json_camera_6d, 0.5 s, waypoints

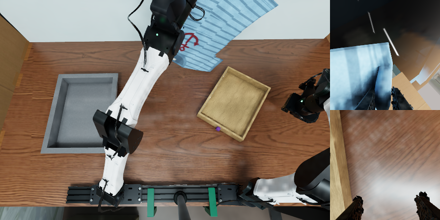R 483 7 700, 13 19 97, 84 49 -21, 44. L 111 -372 399, 51 -85 -17, 10 25 -96, 12. Camera 799, -3 -35 -94
{"right": {"position": [0.483, 0.007, 0.700], "rotation": [0.520, -0.849, 0.094, 0.844, 0.494, -0.209], "gripper": 0.044}, "left": {"position": [0.111, -0.372, 0.399], "rotation": [-0.857, -0.472, -0.208, 0.096, 0.249, -0.964], "gripper": 0.012}}

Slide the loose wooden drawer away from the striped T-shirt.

{"right": {"position": [0.480, 0.007, 0.701], "rotation": [0.518, -0.850, 0.095, 0.845, 0.491, -0.213], "gripper": 0.045}, "left": {"position": [0.111, -0.372, 0.399], "rotation": [-0.857, -0.472, -0.207, 0.096, 0.249, -0.964], "gripper": 0.000}}
